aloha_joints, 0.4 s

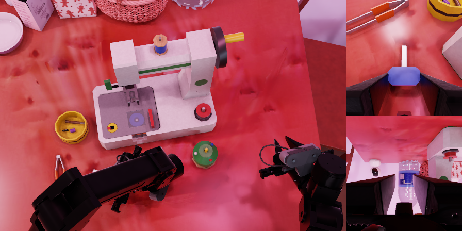R joints -18 47 24 -11 -26 -17, 283 -312 153, 84 21 -50, -24 97 0, 27. L joints -56 126 81 -71 -32 48, 243 112 14, 22 60 -77, 94 -35 0, 46. Camera -13 -43 1106, 36 -1 -93, -3 -100 0
[-0.979, 2.191, 1.418, -1.244, -0.550, 0.833, 0.52, -0.317, 0.817, 0.424, -0.197, -0.459, -0.292, 0.30]

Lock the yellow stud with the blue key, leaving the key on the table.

[-0.979, 2.192, 1.417, -1.249, -0.551, 0.833, 0.44, -0.317, 0.817, 0.424, -0.197, -0.459, -0.292, 0.32]
